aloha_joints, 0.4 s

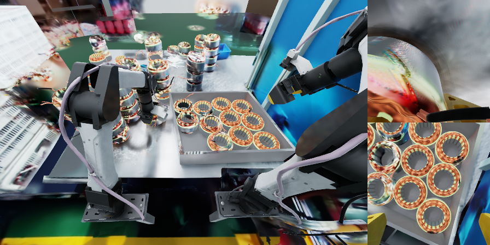R joints -36 87 99 -88 -24 -58, 276 -345 284, 42 21 -88, 42 -91 -1, 94. L joints -11 122 89 -59 0 96, 386 158 34, -2 1 -100, -96 29 2, 26. Camera -75 1 567, 64 -2 -77, -2 -100 1
[-0.195, 2.123, 1.559, -1.032, 0.006, 1.679, 0.27, -0.627, 1.525, 1.732, -1.536, -0.427, -1.004, 1.00]

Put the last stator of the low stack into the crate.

[-0.193, 2.116, 1.583, -1.063, 0.005, 1.679, 0.00, -0.627, 1.525, 1.732, -1.536, -0.427, -1.004, 1.00]
